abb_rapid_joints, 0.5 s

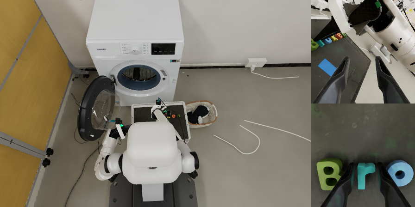R joints -32 4 29 35 18 -33 76, 358 -54 479, 30 1 -95, 0 -100 -1, 23. L joints 7 31 -14 -8 -89 -35 45, 250 96 595, 41 -91 5, -67 -26 70, 25. Camera -132 -11 1608, 46 -2 -89, -3 -100 1
T_ROB_R: MoveAbsJ [-32.4,3.6,28.9,34.7,17.6,-33.1,76.4], vmax, fine, tool0;
T_ROB_R: g_MoveTo 22.8;
T_ROB_L: MoveAbsJ [6.8,30.5,-13.6,-8.1,-89.3,-34.6,45.1], vmax, fine, tool0;
T_ROB_L: g_MoveTo 24.7;

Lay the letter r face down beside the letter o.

T_ROB_R: MoveAbsJ [-24.3,-8.3,31.1,2.7,11.4,-37.5,86.7], vmax, fine, tool0;
T_ROB_R: g_MoveTo 21.7;
T_ROB_L: g_MoveTo 25.3;
